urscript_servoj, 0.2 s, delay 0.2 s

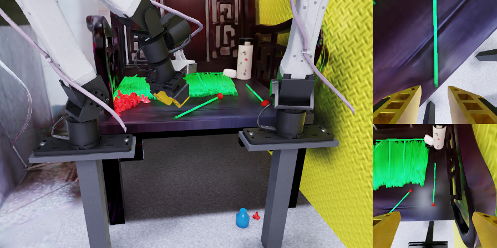R joints -14 76 98 -83 -6 -10, 274 -278 657, 50 -1 -87, -3 -100 -1, 94. L joints -55 70 33 -29 -4 -9, 160 24 390, 30 -29 -91, -71 -71 0, 34. Camera -581 75 638, 92 -10 -39, -11 -99 0
servoj([-0.2401, 1.3262, 1.7085, -1.4447, -0.1031, -0.1783]) # right
rq_move(0) # right
servoj([-0.9618, 1.2169, 0.5689, -0.4985, -0.0663, -0.1573]) # left
rq_move(163) # left

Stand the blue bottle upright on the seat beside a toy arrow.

servoj([-1.0298, 1.2174, 0.5675, -0.4968, -0.0950, -0.2061]) # left
rq_move(121) # left
